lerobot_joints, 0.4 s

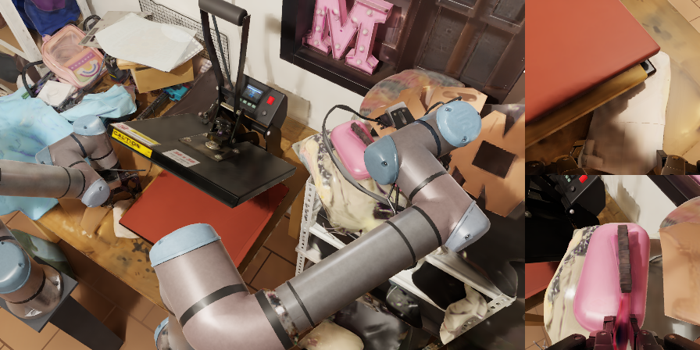R joints 59 -79 70 -81 -67 92, 609 -392 415, 20 33 -92, 84 -54 0, 18. L joints 75 -83 138 -138 -109 -69, 343 261 15, -19 -28 -94, -83 56 0, 65. Camera -34 -444 1318, 45 26 -85, 50 -87 0
{"right_j1.pos": 58.8, "right_j2.pos": -79.4, "right_j3.pos": 69.9, "right_j4.pos": -81.1, "right_j5.pos": -66.8, "right_j6.pos": 92.3, "right_grip.pos": 21, "left_j1.pos": 74.9, "left_j2.pos": -83.1, "left_j3.pos": 138.4, "left_j4.pos": -138.1, "left_j5.pos": -109.5, "left_j6.pos": -69.2, "left_grip.pos": 74}

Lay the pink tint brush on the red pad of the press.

{"right_j1.pos": 58.8, "right_j2.pos": -79.4, "right_j3.pos": 69.9, "right_j4.pos": -81.2, "right_j5.pos": -66.8, "right_j6.pos": 92.3, "right_grip.pos": 0, "left_j1.pos": 76.5, "left_j2.pos": -87.9, "left_j3.pos": 144.3, "left_j4.pos": -142.2, "left_j5.pos": -110.6, "left_j6.pos": -78.6, "left_grip.pos": 62}
